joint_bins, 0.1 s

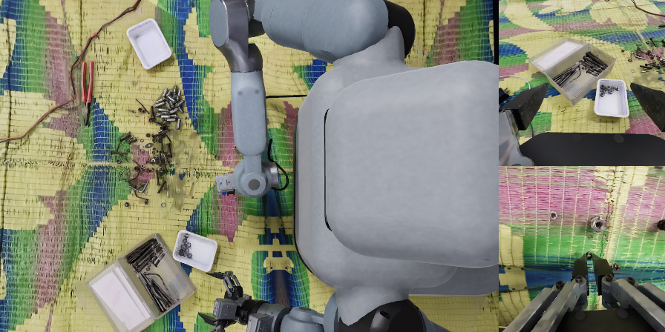R joints -26 67 -76 97 119 -4 68, 166 -7 38, 0 0 -100, 13 -99 0, 9. L joints 119 -65 -40 -120 -20 10 4, 292 282 223, 79 -14 -59, -18 -98 -1, 101. Camera 174 20 1358, 0 -6 -100, -100 0 0

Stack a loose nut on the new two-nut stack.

127 124 126 131 126 129 127 0 128 128 128 128 128 128 128 255
